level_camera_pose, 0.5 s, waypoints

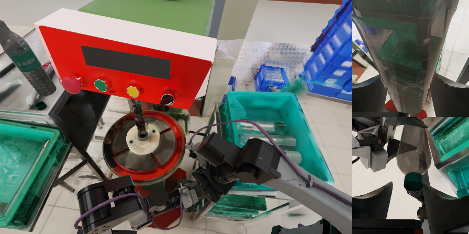R 136 579 180, -26 95 15, 73 10 68, 55. L 109 734 224, 93 9 37, 34 24 -91, 66. Camera 805, 2 77 64, 100 -3 0
R534645295474595515573510568055 L527683306593509537534524409066

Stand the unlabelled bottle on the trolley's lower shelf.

R535645296475595517573507568056 L528685304594510532529525407025
